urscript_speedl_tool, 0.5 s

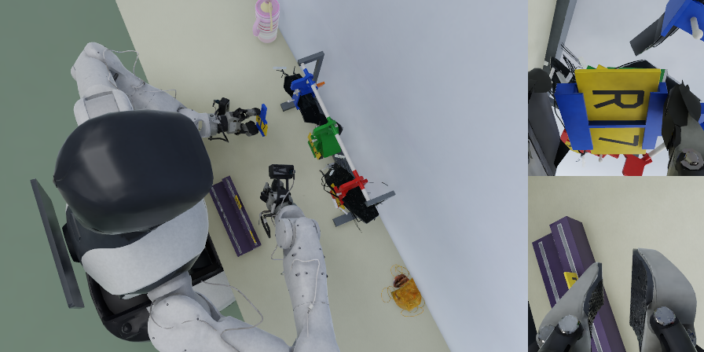R 25 1123 263, -28 67 69, 94 32 7, 16. L -18 1199 518, 94 27 23, 13 -87 47, 60. Camera 1330, 1 97 25, 100 -1 0

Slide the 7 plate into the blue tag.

speedl(in_tool([-0.073, 0.012, -0.092, -0.01, 0.00, 0.01]), a=5) # right
rq_move(221) # right
speedl(in_tool([0.010, 0.018, 0.021, -0.10, 0.06, 0.33]), a=5) # left
rq_move(213) # left
